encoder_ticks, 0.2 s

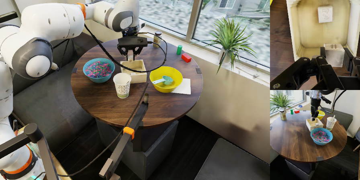R joints -3 23 6 -85 0 111 -48, 688 37 110, 4 3 -100, -76 65 -1, 30. Camera 104 -579 755, 49 48 -73, 71 -70 1
2016,2309,2122,1080,2044,3309,1507,30

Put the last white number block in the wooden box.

2030,2370,2115,1178,2018,3244,1529,0
